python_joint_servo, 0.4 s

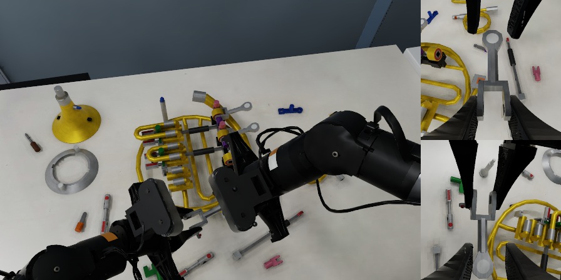R joints 39 78 -62 25 53 -85, 210 -25 230, 14 51 -85, 91 27 32, 28. L joints -35 62 -33 -61 24 83, 198 38 186, 28 -76 -59, -95 -28 -11, 26. Camera -5 37 736, 54 -9 -83, -17 -99 0
right.servo_j([0.675, 1.369, -1.082, 0.438, 0.923, -1.478])
right.gripper.move(0.028)
left.servo_j([-0.606, 1.086, -0.569, -1.058, 0.423, 1.454])
left.gripper.move(0.026)

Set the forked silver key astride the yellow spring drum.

right.servo_j([0.628, 1.419, -1.067, 0.566, 0.897, -1.569])
right.gripper.move(0.029)
left.servo_j([-0.614, 1.085, -0.555, -1.087, 0.343, 1.646])
left.gripper.move(0.000)
